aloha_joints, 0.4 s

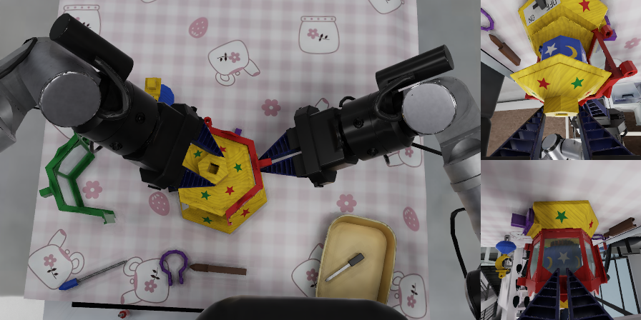R joints -40 -35 23 -85 -94 82 16, 340 -17 113, -17 75 -64, -97 -22 0, 11. L joints -60 62 -51 -100 112 70 -25, 321 61 164, -19 -58 -79, 95 -31 -1, 42. Camera 162 15 968, 21 1 -98, 3 -100 0
[-1.043, 1.088, -0.890, -1.753, 1.961, 1.217, -0.434, 0.41, -0.695, -0.608, 0.407, -1.477, -1.643, 1.434, 0.273, 0.11]

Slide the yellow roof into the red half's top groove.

[-1.055, 1.070, -0.896, -1.743, 1.954, 1.216, -0.444, 0.00, -0.695, -0.608, 0.407, -1.477, -1.643, 1.434, 0.273, 0.00]
